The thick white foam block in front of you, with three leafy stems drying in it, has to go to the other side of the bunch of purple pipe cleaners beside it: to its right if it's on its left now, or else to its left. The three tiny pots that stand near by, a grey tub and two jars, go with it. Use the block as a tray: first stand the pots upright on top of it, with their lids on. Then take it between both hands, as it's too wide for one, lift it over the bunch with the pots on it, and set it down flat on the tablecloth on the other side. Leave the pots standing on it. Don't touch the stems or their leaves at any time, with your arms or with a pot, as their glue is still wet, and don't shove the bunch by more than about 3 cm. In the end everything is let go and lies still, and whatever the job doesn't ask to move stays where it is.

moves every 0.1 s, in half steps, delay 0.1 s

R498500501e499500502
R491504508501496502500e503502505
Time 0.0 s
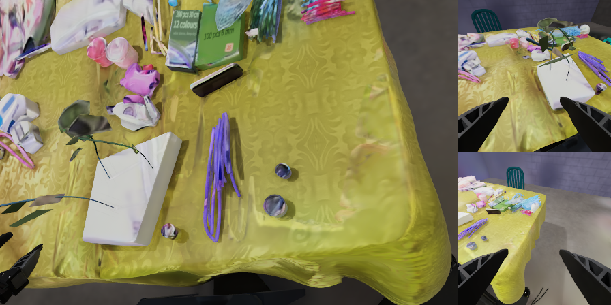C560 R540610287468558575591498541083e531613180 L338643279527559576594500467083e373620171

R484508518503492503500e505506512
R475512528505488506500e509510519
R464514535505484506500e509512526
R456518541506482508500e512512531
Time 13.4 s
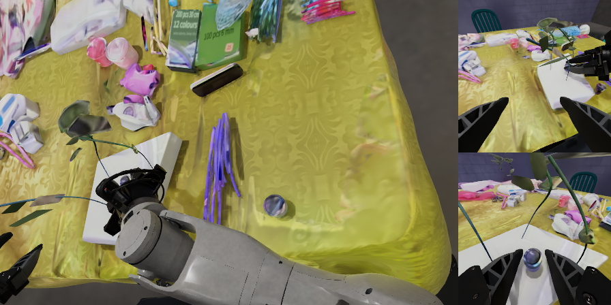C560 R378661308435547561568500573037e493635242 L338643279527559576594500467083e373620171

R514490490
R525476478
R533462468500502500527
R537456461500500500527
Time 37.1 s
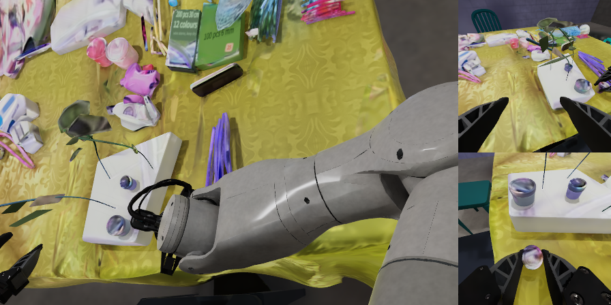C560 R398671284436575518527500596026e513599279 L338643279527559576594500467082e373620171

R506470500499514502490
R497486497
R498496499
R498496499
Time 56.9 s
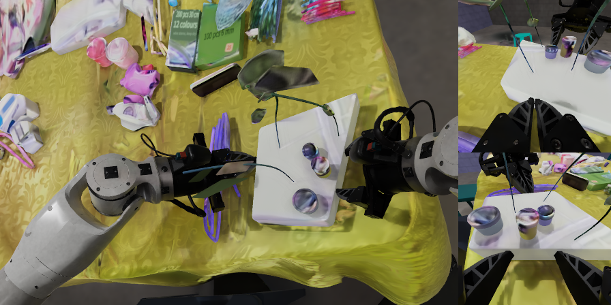C560 R480670302428566522529500596063e560575239 L445669312579557523528501404001e346618235

R487490502 L517494486499504498505
R487490502 L517494486499504496505
R487490502 L517494486499504496505
R496492501 L509494492499504496505
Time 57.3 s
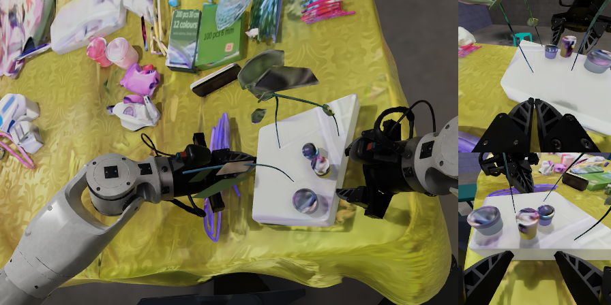C560 R480670302428566522529500596063e560575239 L445669312579557523528501404001e346618235

R504492499 L502496499499504498505
R511494497 L494496505499504498505
R516498496 L488496511499502498505
R520496496 L483494516500500500505
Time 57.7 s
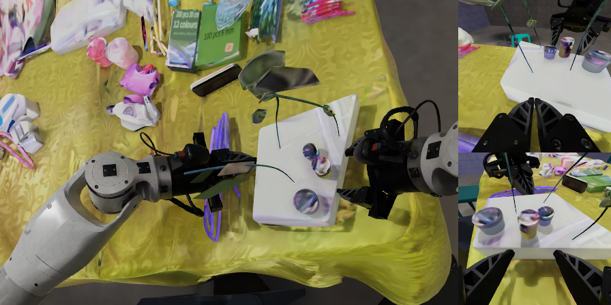C560 R481669301427564522528500596063e561574238 L445669312580556521526500403001e346618236

R522494496 L478492516502500501505
R531482493500500500517 L470480516502500501517
R541470489500500500517 L461470517500500500517
R529474494502502501510 L473472515501500498540
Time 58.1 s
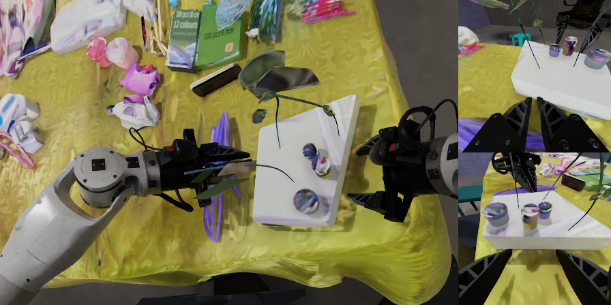C560 R487667299427565521528500596075e562573234 L439667314580556521526499403012e344616236

R513484500 L484482510502500499540
R507490498 L490488505502502501540
R506490500 L492488506500500500534
R504490499 L492486506500500500521
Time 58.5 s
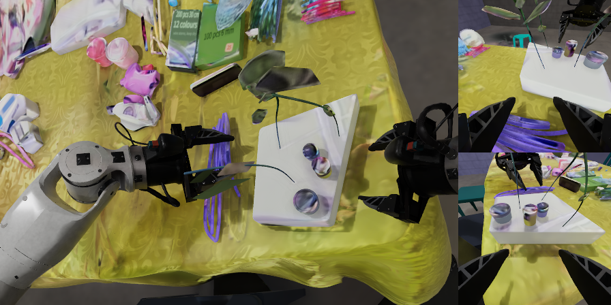C560 R491664298427564522529500596081e563571229 L435664316580556521526500403067e342614236

R504492499 L493488504502500501508
R504492499 L494488505
R504492501 L496490505
R504492501 L495490503
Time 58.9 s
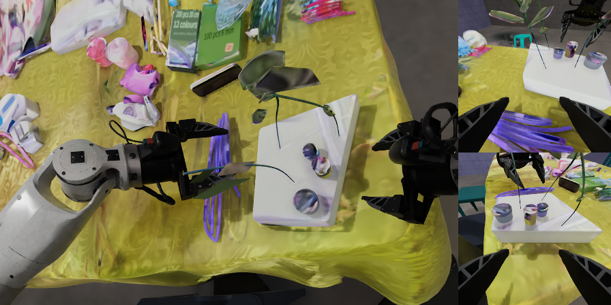C560 R492663298427564522529500596081e563571228 L434663316580556521526500403081e341613236

R504494501 L495490503
R502494501 L497490503
R502494501 L499492504
R502494501 L497490503
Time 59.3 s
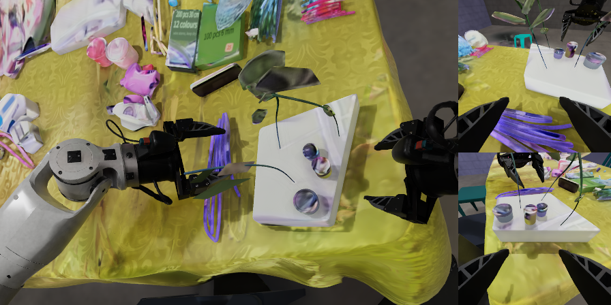C560 R493662297427564522529500596081e563571227 L433662317580556521526500403081e341613236

R502494501 L497490503
R502494501 L497492503
R502494501 L499492504
R502494501 L496490505
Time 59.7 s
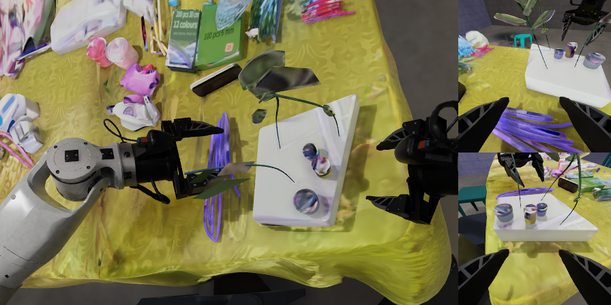C560 R494662297427564522529500596081e563570226 L432662317580556521526500403081e340612236

R502494501 L496490505
R502494501 L496492505
R502494501 L497492503
R502494501 L494492505
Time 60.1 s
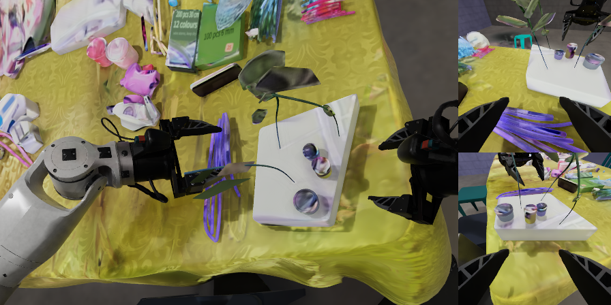C560 R495661297427564522529500596081e563570225 L431661317580556521526500403081e340612236

R500494500 L497492503
R498496501 L499494504e505506497
R498496501 L501496502e505508497
hold
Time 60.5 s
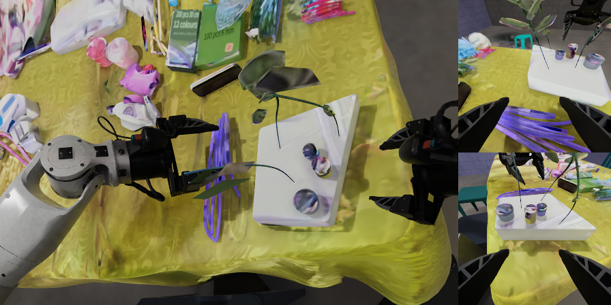C560 R495661297427564522529500596081e563570225 L430660318580556522526500403081e340612235

hold
hold
hold
hold
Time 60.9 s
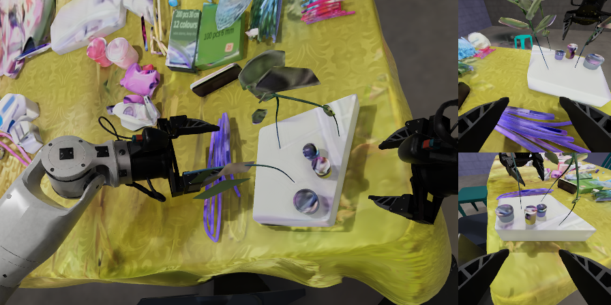C560 R495661297427564522529500596081e563570225 L431660318580556522526500403081e340612235

hold
hold
hold
hold
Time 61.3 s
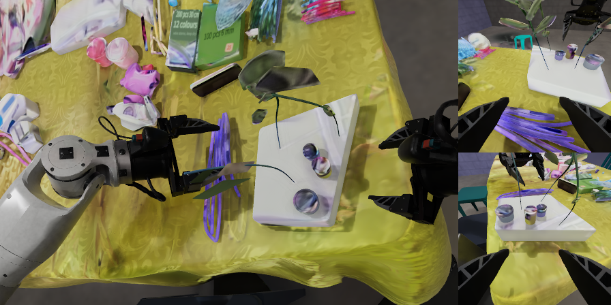C560 R495661297427564522529500596081e563570225 L431660318580556522526500403081e340612235

hold
hold
hold
hold
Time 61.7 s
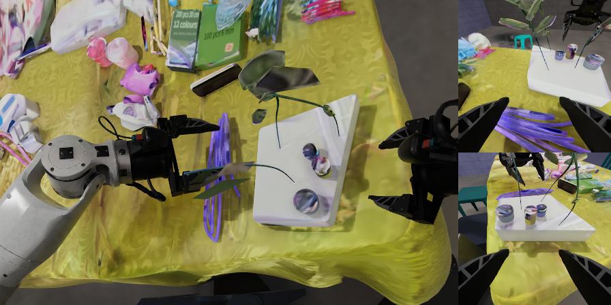C560 R495661297427564522529500596081e563570225 L431660318580556522526500403081e340612235

hold
hold
hold
hold
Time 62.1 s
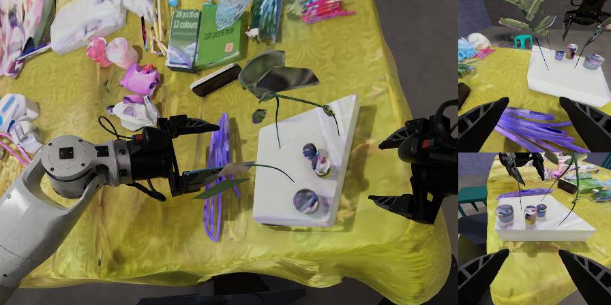C560 R495661297427564522529500596081e563570225 L431660318580556522526500403081e340612235

done
